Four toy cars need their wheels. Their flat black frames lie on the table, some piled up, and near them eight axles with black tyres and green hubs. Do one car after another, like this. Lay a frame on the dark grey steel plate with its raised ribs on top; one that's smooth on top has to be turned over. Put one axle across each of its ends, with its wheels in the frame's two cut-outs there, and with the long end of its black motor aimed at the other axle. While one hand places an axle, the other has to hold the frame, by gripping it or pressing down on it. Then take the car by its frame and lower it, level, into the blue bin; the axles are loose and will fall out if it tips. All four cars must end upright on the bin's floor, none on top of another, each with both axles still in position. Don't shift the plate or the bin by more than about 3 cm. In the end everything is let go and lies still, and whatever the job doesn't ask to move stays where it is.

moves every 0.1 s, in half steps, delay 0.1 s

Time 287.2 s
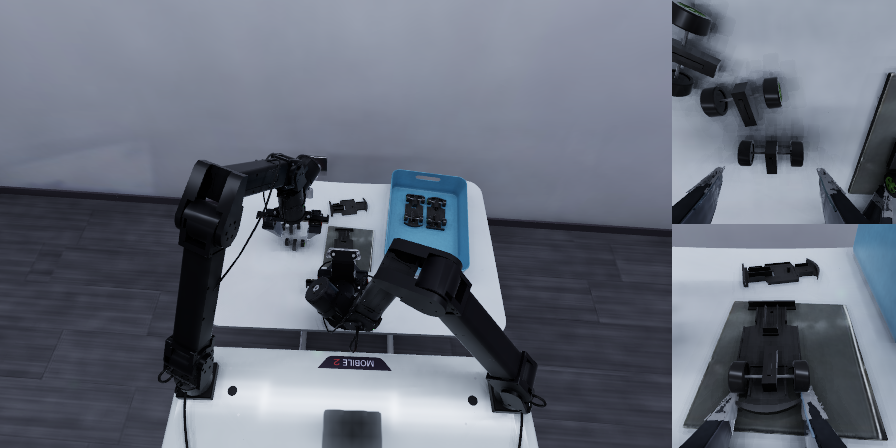C557 R510733372505543590600499495043 L480727386499600496600501491062

hold
hold
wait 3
L500512498502502500500
L501526496
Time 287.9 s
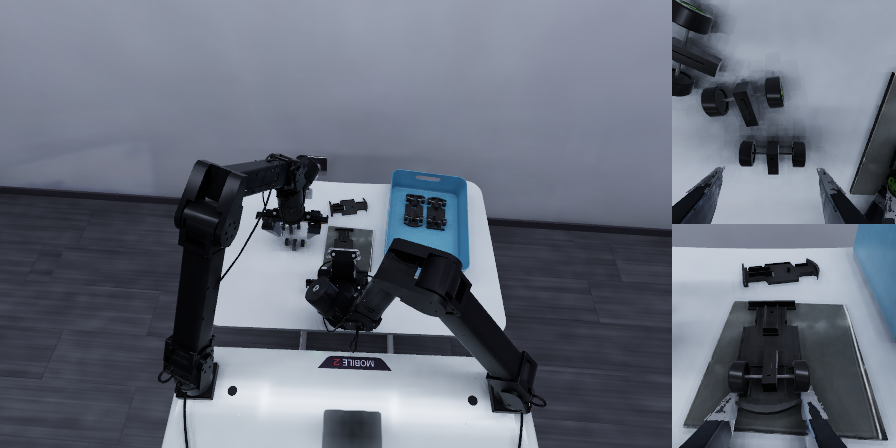C557 R510733372505543590600499495043 L480728385499600496600501491062

L500532498
L500532502
L499526504
L498518502
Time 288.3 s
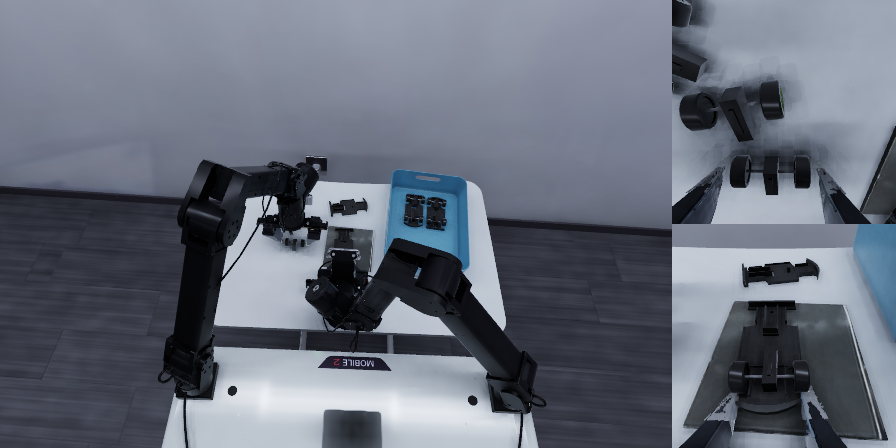C557 R510733372505543590600499495043 L480734385499600496600500490062

L498510502
L500506502
L500502502500502502480
L500500502500502502480
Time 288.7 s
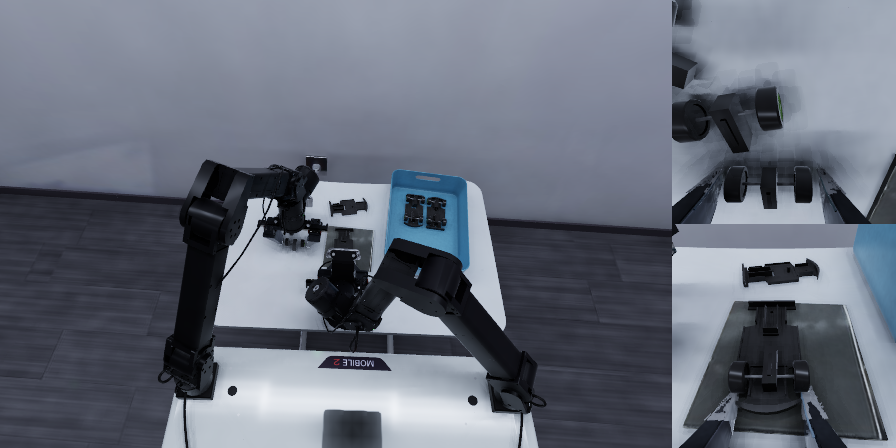C557 R510733372505543590600499495043 L480735385499600497600500490057

L498498502500502502489
L498498500500500502492
L498484500500500502492
L498470502500500502492
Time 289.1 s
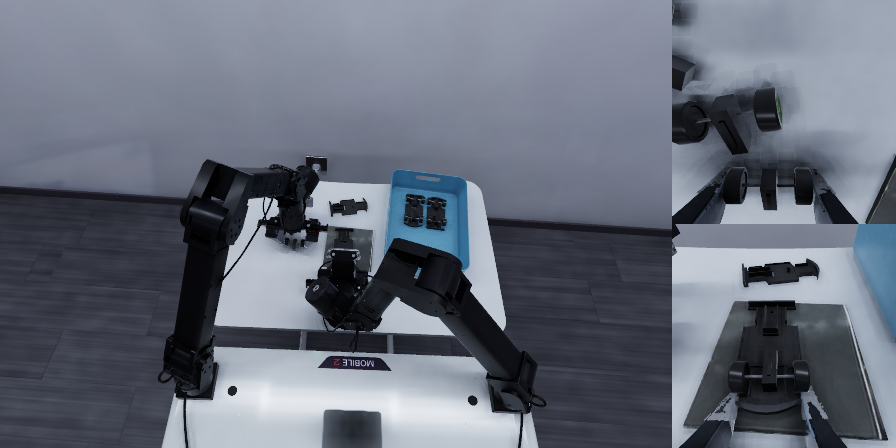C557 R510733372505543590600499495043 L480735385499600496599501489051

L521456506
L547446511500498500490
L547454510
L555478503494494499490
